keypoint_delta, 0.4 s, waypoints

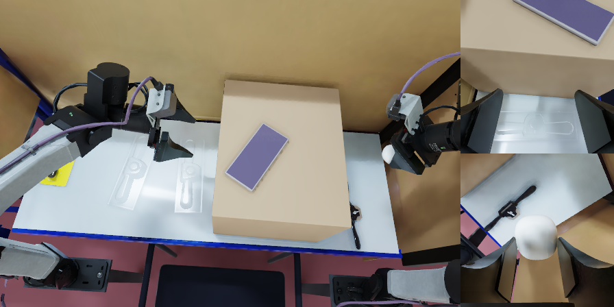R 408 614 272, -36 89 29, 61 -1 79, 49. L -78 604 311, 95 30 -1, -1 -2 -100, 86. Camera 860, 2 91 40, 100 -3 0

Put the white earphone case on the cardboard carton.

R430441476504490529472491486 L515574505497495488506493497
